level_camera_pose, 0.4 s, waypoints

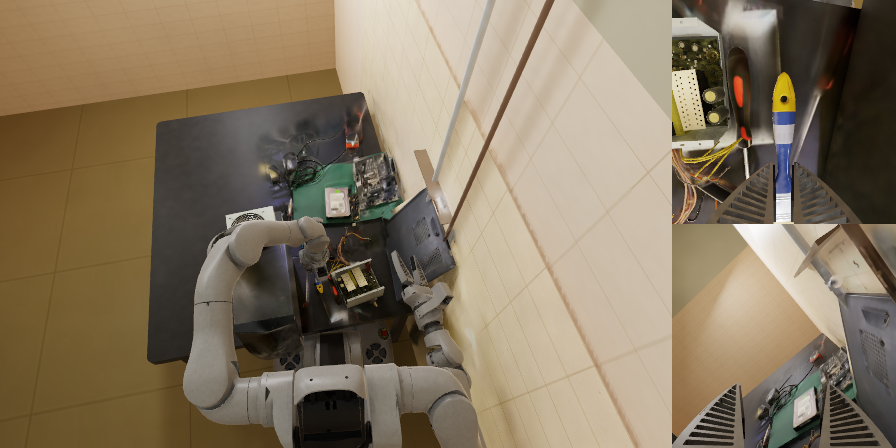R 198 1215 583, -25 11 96, 75 65 12, 78. L -107 1419 636, -8 99 11, -95 -4 -32, 15. Camera 1537, -2 86 51, 100 2 0
R550804396475511596575565512078 L473855409492599511405496468015

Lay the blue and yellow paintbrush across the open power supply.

L499855404491599512406496467009
